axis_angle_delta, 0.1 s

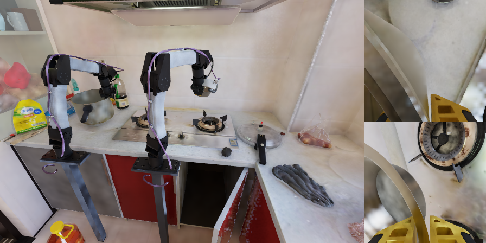R 361 -400 245, 50 -8 -86, -84 19 -51, 8. L 429 200 142, 35 13 -93, 40 -92 2, 5. Camera -529 -425 542, 87 12 -48, 14 -99 0

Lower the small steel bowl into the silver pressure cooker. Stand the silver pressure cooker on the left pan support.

right position: -0.2 0.7 2.0; rotation: -0.57 -0.56 0.60 3.1; gripper: 0.0
left position: 0.2 1.5 1.9; rotation: 0.90 -0.40 0.18 5.9; gripper: 0.0
